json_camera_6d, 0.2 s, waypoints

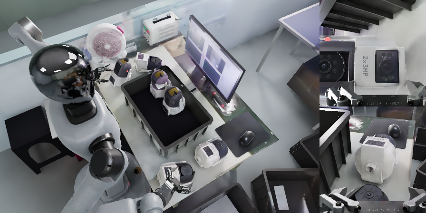R 130 347 1152, 57 -19 80, 70 62 -35, 102. L -341 -212 1579, 80 4 59, -44 71 55, 88. Camera 1346, 0 -52 -85
{"right": {"position": [0.130, 0.347, 1.152], "rotation": [0.424, -0.763, -0.488, 0.704, 0.616, -0.353], "gripper": 0.102}, "left": {"position": [-0.341, -0.212, 1.579], "rotation": [0.398, 0.707, -0.585, -0.442, 0.706, 0.553], "gripper": 0.088}}

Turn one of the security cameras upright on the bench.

{"right": {"position": [0.130, 0.347, 1.152], "rotation": [0.424, -0.763, -0.488, 0.704, 0.616, -0.353], "gripper": 0.102}, "left": {"position": [-0.335, -0.216, 1.587], "rotation": [0.377, 0.729, -0.571, -0.393, 0.684, 0.614], "gripper": 0.048}}
